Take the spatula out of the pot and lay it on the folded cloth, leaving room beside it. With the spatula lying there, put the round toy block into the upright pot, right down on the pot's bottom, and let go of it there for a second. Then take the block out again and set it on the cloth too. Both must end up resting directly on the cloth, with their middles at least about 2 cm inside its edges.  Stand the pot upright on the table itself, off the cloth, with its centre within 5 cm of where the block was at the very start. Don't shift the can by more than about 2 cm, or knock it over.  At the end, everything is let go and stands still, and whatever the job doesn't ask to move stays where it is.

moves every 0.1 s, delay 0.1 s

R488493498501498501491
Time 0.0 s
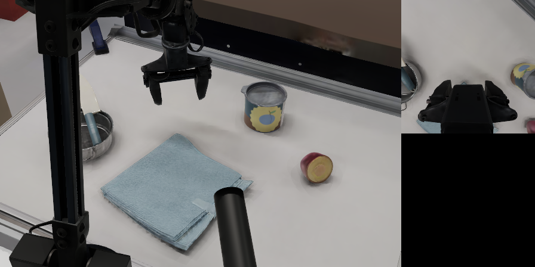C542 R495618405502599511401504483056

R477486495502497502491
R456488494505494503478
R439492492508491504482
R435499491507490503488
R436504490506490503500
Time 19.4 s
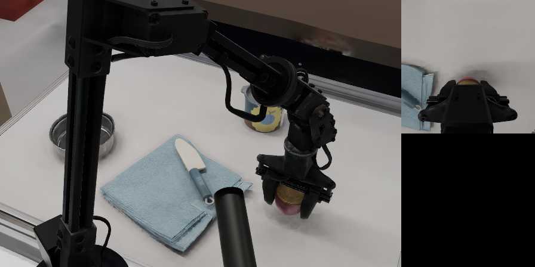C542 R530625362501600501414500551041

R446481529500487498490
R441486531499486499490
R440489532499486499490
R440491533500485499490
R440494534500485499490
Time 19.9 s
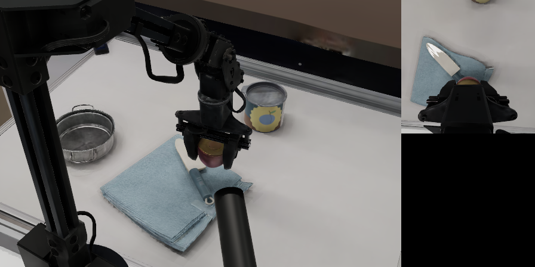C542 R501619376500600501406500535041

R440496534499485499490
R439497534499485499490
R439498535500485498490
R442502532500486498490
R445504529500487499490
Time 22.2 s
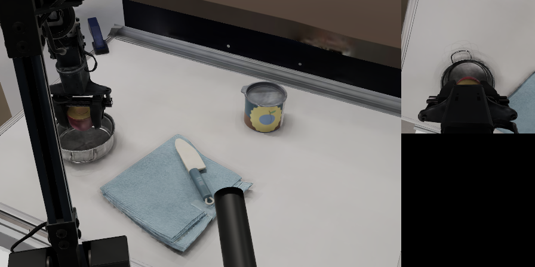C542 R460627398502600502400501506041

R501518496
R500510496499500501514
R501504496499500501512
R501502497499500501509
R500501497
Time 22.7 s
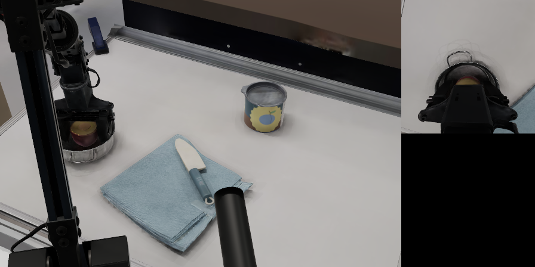C542 R460631397502600501400502505051

R500502497
R500502497
R500499498
R500497499
R500498500
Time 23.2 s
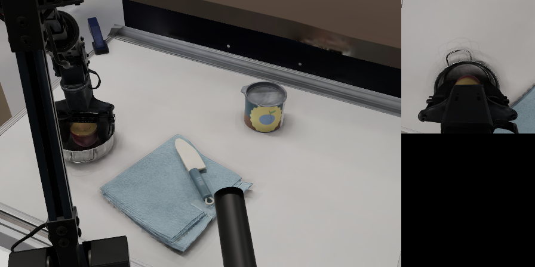C542 R460632397501600500400501505051

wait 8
R500499500500501500460
R500499500500501500460
R500500500500500500460
R500501499500500499460
R500500500500500500460
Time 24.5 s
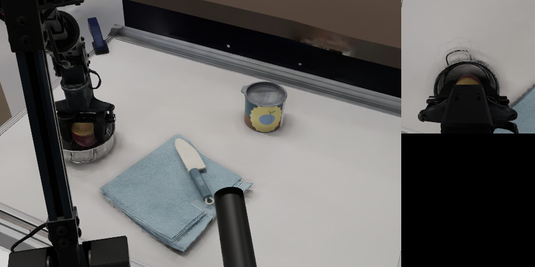C542 R460632397501600500400501505041

R500485501501500499490
R501470503
R504467499
R509470496502499499490
R508482497
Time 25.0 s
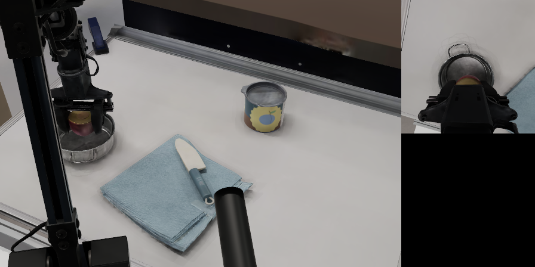C542 R461622394501600498400501506041

R505492500
R502498500
R501498500
R501498500
R501497501
hold
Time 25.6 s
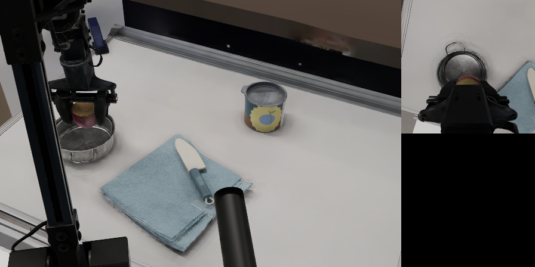C542 R462621394501600499400501507041

hold
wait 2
R508498492501500500490
R516496484502500501490
R531496471
R541499462501503501490
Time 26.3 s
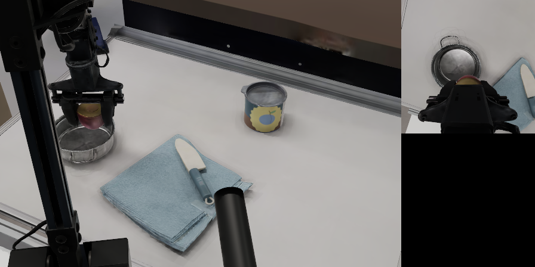C542 R468619389502600500400502502041

R545505457500504501490
R545509458501505501490
R532518469500505501490
R520526480500505501490
R508525490499503501490
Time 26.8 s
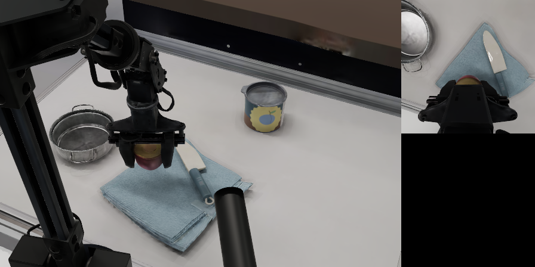C542 R487624374503600503400502503041

R502521494498503501490
R499513497498502502516
R498507498498502502516
R498504499499501501513
R499503499
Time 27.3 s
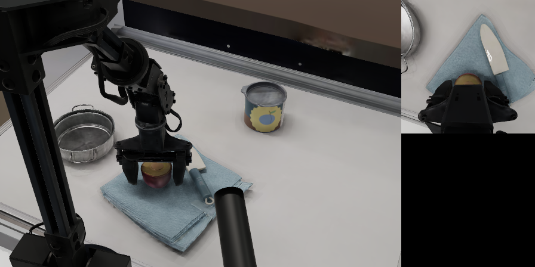C542 R488629372502600501400502505055

R499503499
R499503499
R499502499
R499500500
R500498500
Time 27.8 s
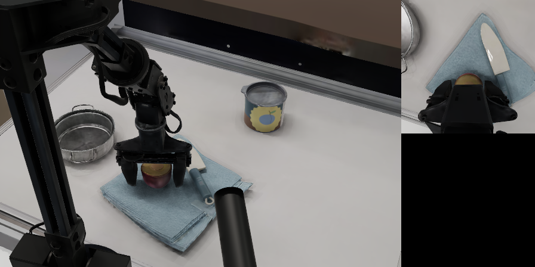C542 R488629372501600500400501505055

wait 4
R501486501501501499500
R502473502
R496461512502499498490
R489453523503498498490
R477468540503496498480
R469486552502496498484
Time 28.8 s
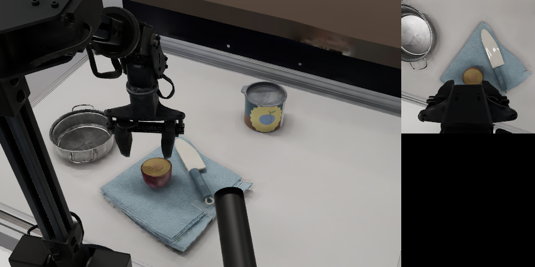C542 R483613379501600501400501509039

R467504550500495499492
R470517543499495499500
R480520527499496500500
R489520514
R496511506
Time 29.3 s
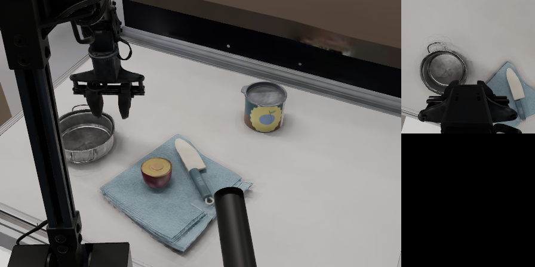C542 R472619395501600500400501504031

R498503503
R499499503
R499499503
R499499503
R499499503
R499500502
hold
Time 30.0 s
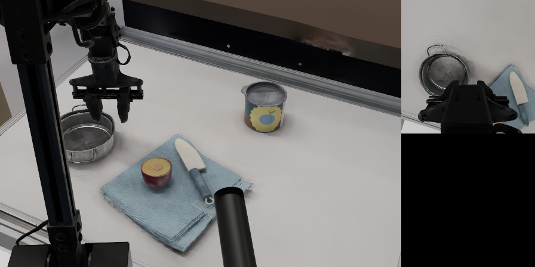C542 R471620395501600500400501504031

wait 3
R500510499
R500520497499500501500
R500524495
R500524494
R500521494
